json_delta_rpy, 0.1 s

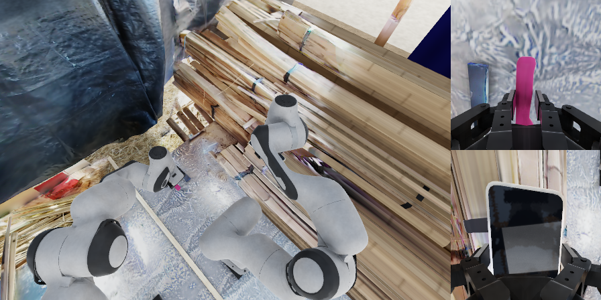R 127 -580 301, 1 2 -100, 11 99 2, 82. L 409 -207 77, 5 1 -100, -10 99 1, 24. Camera -104 -105 1156, 37 -35 -86, -69 -72 0

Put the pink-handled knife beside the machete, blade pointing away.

{"right": {"position": {"x": 17.0, "y": 22.3, "z": -2.6}, "rotation": {"roll": 0.0, "pitch": 0.0, "yaw": 0.3}, "grip": 0.49}, "left": {"position": {"x": 16.2, "y": 1.6, "z": -4.3}, "rotation": {"roll": 0.0, "pitch": 0.0, "yaw": -0.9}, "grip": 0.00}}
